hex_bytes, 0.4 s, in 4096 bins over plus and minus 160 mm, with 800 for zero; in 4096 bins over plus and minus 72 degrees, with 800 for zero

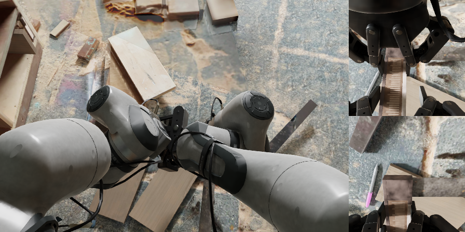R 70 958 314, -27 96 3, -12 0 -99, 41. L 27 955 310, 54 84 -8, -13 -1 -99, 66. Camera 1078, 0 91 41, 100 0 0

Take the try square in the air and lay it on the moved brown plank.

8017F67FE800800800FD78047FC7DF8048007F9DEA
